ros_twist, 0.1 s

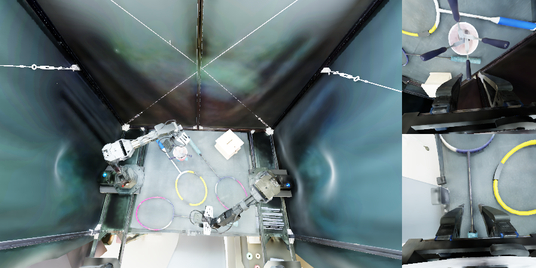R -238 -28 37, 6 56 -83, 99 -12 -1, 34. L 235 93 217, 10 -10 -99, 67 74 -1, 39. Camera -234 -14 1242, 45 -1 -89, 2 -100 2

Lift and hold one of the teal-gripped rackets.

right_twist: {linear: {x: -0.003, y: 0.000, z: -0.030}, angular: {x: 0.00, y: 0.00, z: 0.00}}
right_gripper: {position: 0.032}
left_twist: {linear: {x: 0.000, y: 0.000, z: 0.000}, angular: {x: 0.00, y: 0.00, z: 0.00}}
left_gripper: {position: 0.038}
